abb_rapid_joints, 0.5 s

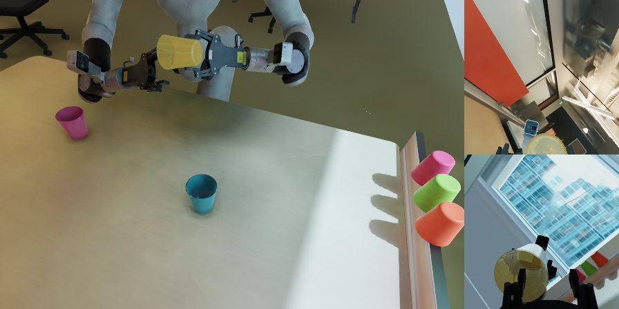R joints 26 15 -42 -75 76 18 53, 405 121 287, 9 90 44, 70 26 -67, 60. L joints 21 29 -18 -116 -92 45 -32, 377 184 325, 61 -77 21, -50 -16 85, 61. Camera 919 454 619, -67 -19 -72, -33 94 5
T_ROB_R: MoveAbsJ [26.3,15.3,-42.3,-75.5,76.2,17.8,53.0], vmax, fine, tool0;
T_ROB_R: g_MoveTo 59.8;
T_ROB_L: MoveAbsJ [20.5,29.3,-18.0,-116.4,-91.9,45.4,-31.7], vmax, fine, tool0;
T_ROB_L: g_MoveTo 61.3;

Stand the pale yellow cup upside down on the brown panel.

T_ROB_R: MoveAbsJ [32.2,28.6,-45.0,-79.7,66.8,26.2,52.2], vmax, fine, tool0;
T_ROB_L: g_MoveTo 53.6;
